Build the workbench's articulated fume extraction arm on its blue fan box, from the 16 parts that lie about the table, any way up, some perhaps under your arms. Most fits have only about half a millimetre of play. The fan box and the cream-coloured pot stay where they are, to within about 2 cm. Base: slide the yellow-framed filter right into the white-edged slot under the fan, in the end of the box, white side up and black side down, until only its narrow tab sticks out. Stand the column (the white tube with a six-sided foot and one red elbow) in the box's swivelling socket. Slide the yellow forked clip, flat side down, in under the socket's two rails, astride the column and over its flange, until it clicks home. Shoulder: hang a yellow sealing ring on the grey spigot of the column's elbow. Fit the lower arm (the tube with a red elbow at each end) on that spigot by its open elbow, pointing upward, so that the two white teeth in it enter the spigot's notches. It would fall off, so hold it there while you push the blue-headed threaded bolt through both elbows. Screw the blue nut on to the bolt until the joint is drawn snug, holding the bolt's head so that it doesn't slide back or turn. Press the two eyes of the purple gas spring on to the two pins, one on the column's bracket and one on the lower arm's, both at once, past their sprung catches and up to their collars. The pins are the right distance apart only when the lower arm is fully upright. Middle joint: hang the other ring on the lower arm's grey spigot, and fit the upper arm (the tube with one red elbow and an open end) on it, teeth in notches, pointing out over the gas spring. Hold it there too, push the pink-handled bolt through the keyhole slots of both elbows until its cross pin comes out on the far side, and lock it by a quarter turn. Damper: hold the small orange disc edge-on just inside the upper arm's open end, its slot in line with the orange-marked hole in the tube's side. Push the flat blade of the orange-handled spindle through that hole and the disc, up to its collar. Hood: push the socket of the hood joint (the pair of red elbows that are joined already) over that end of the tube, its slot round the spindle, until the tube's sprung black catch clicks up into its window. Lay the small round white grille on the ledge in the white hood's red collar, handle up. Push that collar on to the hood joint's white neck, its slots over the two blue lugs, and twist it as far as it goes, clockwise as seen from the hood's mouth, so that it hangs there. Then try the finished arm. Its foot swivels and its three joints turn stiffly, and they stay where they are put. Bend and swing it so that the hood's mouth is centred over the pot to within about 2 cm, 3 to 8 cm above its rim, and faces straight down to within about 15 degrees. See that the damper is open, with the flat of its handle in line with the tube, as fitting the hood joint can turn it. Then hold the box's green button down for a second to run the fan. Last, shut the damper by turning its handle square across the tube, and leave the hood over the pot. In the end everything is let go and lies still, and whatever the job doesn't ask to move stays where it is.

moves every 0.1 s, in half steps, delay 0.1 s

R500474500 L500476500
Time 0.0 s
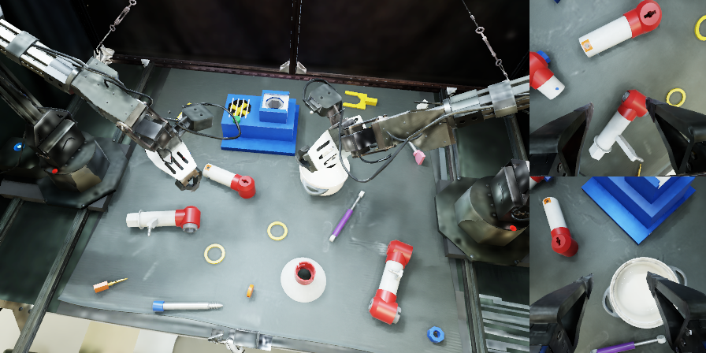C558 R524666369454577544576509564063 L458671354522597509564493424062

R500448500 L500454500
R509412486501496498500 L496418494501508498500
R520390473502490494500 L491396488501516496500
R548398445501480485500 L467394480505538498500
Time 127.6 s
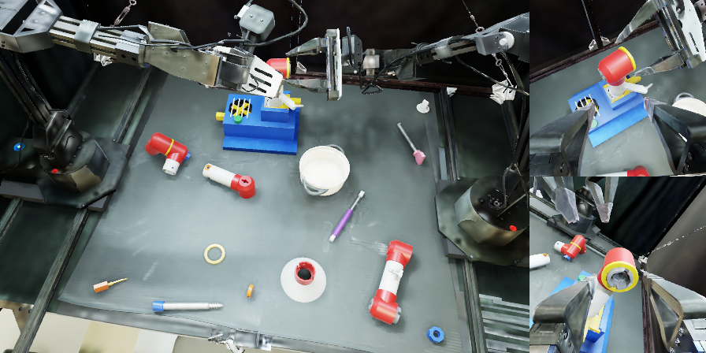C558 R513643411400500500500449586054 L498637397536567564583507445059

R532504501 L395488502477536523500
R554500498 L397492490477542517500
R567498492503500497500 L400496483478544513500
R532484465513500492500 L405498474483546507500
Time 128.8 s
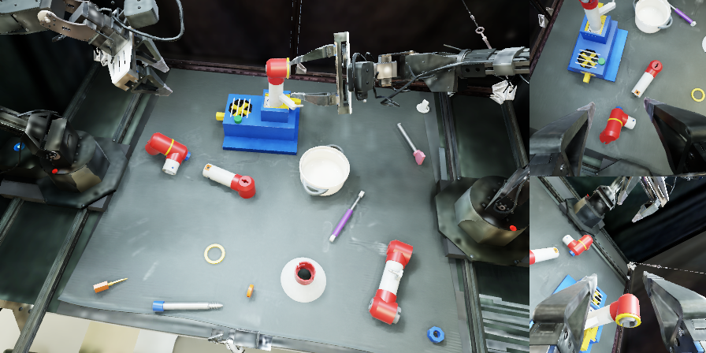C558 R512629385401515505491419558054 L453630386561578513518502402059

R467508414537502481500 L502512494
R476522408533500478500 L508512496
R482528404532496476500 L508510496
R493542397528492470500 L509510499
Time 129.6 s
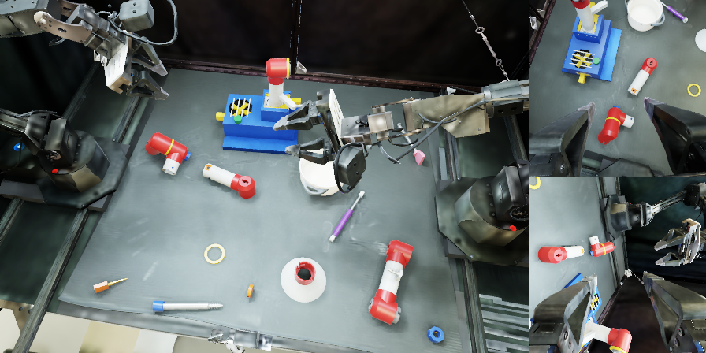C558 R508635350409540509462409516054 L452632385562578510515500401059

R545560387534472459500
R556562386530468458500
R564564389530466458500
R573564392526462456500
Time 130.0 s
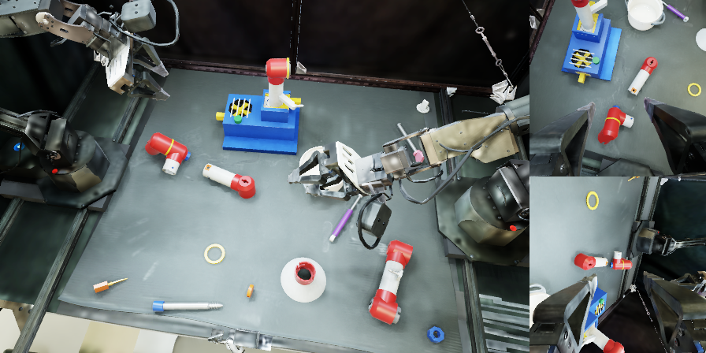C558 R517644328421561502439422486054 L453632385561578510515500401059

R580564397526460458500
R586564404524458458500
R592562406523454459500
R598560412523452459500
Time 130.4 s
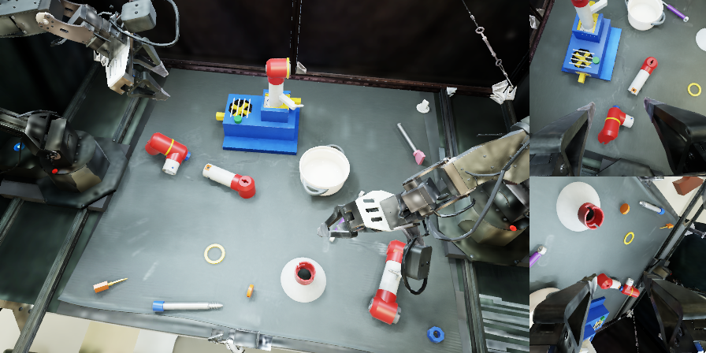C558 R531653310438578494430441459054 L453632385561578510515500401059

R603560416523450459500
R605558421523448459500
R608560424525446460500
R609562429525444460500
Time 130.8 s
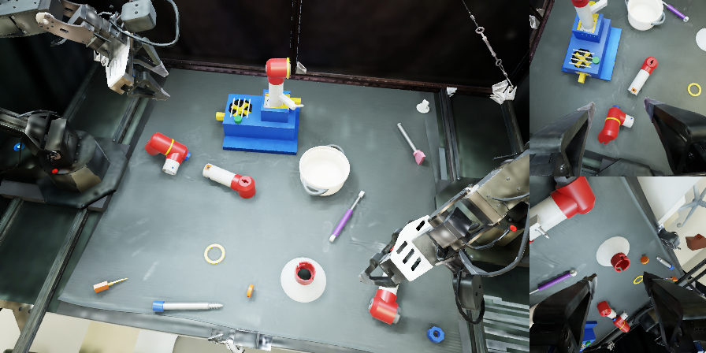C558 R547660297457589488436460435054 L453632385561578510515500401059

R610564431524444462500
R606564436524444464500
R601566439523444466500
R590560452521452471500
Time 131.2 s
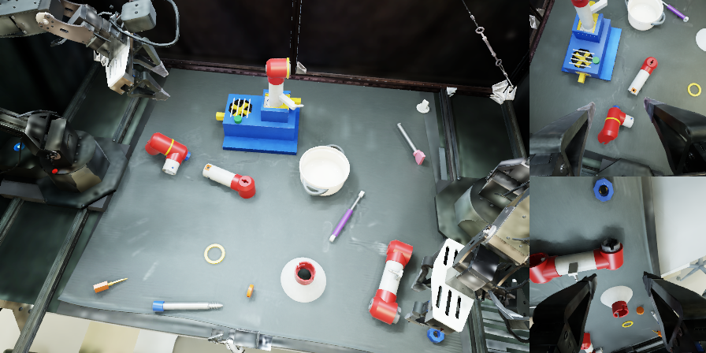C558 R566671285482598490456482412054 L453632385561578510515500401059

R578550462519460477500
R563540474517468483500
R551534482514472484500
R529522489510482491500
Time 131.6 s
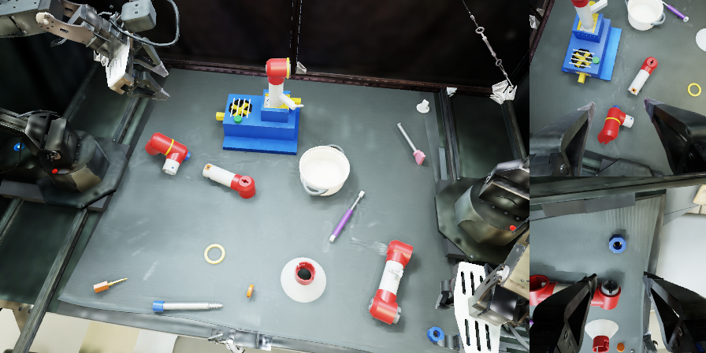C558 R578678279496600496476495403054 L453632385561578510515500401059

R514512497506490494500
R505506498505494498500
R504506499505496498500
R504506499505496498500
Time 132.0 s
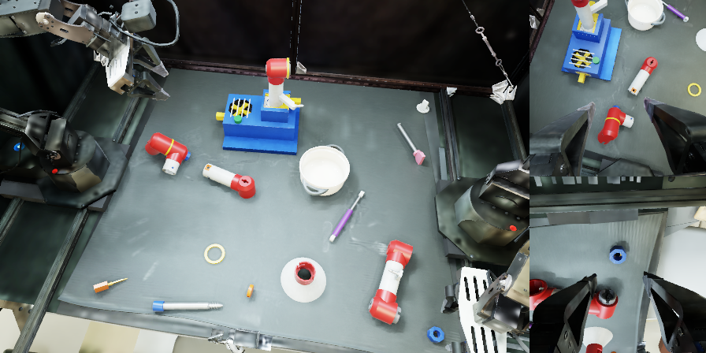C558 R581680278499600497481497402054 L453632385561578510515500401059

R504508499
R504506501
hold
hold
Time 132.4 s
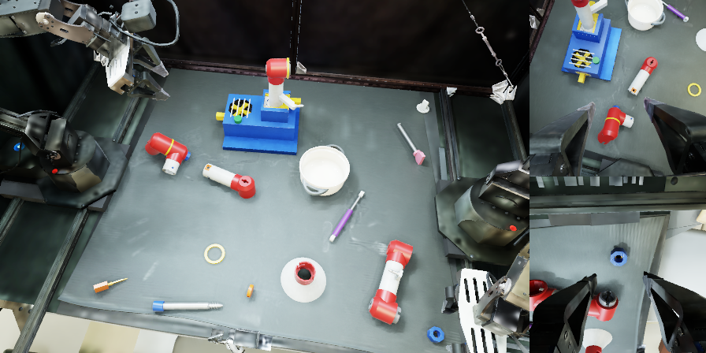C558 R581680278500600499482499402054 L453632385561578510515500401059

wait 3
R496516501499512502495
R495534502500526500495
R495542502500526500494
R497542508500518500494
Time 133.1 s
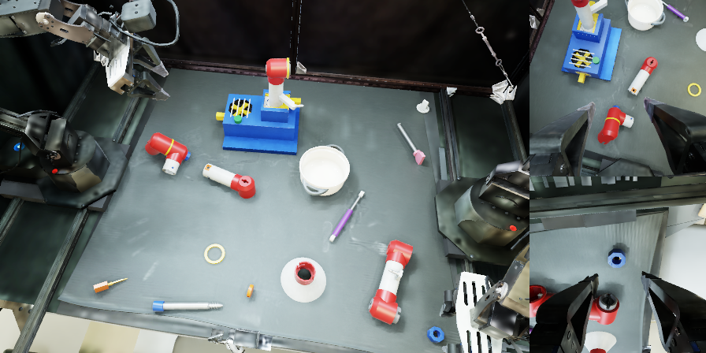C558 R580683277499600499475499403050 L453632385561578510515500401059

R498532510501512498495
R500526511503508499500
R500524511503506499500
R500524511
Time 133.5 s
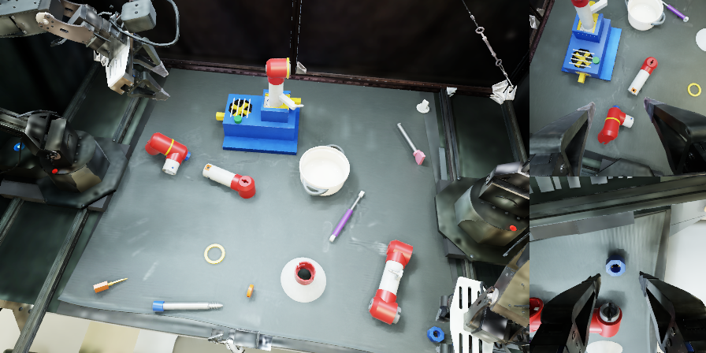C558 R580689277499600499470499405045 L453632385561578510515500401059

R500518511
R501518509
R500520511
R500518511
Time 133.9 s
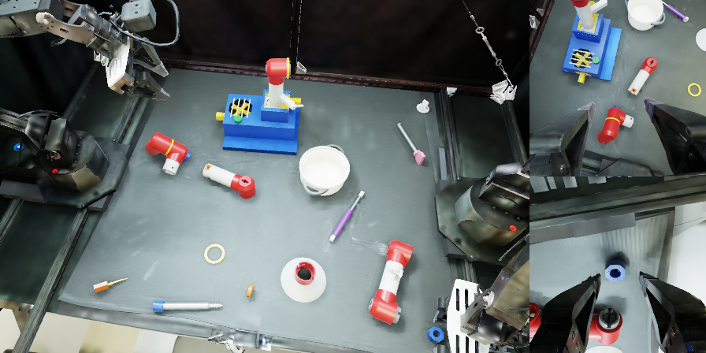C558 R580691277499600499470499405045 L453632385561578510515500401059

R500516511
R500512513
R502508513
R502506511
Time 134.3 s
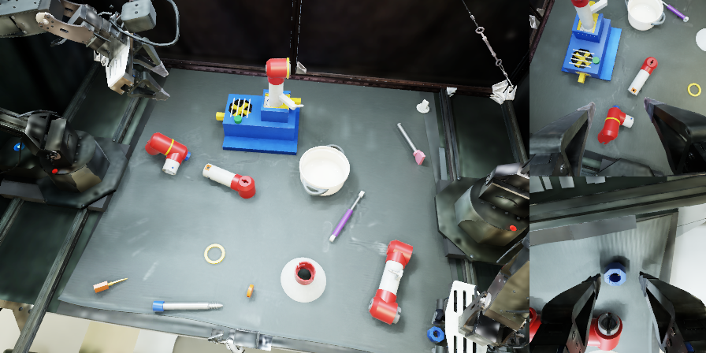C558 R580693277499600499470499405045 L453632385561578510515500401059

R502504511
R500506513
R500504511
R501504509
R501502504
